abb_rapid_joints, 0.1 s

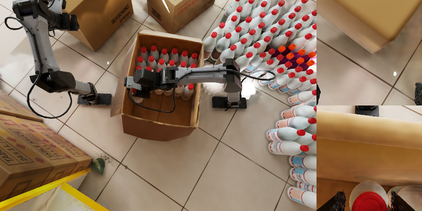R joints 89 115 100 -35 0 -1, 5 139 169, 2 65 -76, 100 -1 1, 46. L joints 13 77 98 -85 5 11, 271 452 304, 45 2 -89, 2 -100 -1, 94. Camera -264 9 979, 24 1 -97, 3 -100 0
T_ROB_R: MoveAbsJ [89.4,114.9,99.9,-34.7,0.4,-0.8], vmax, fine, tool0;
T_ROB_R: g_MoveTo 45.6;
T_ROB_L: MoveAbsJ [13.1,77.2,98.4,-84.8,5.1,10.8], vmax, fine, tool0;
T_ROB_L: g_MoveTo 94.0;

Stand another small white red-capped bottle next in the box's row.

T_ROB_R: MoveAbsJ [88.8,112.9,102.2,-43.5,0.2,0.1], vmax, fine, tool0;
T_ROB_R: g_MoveTo 47.3;
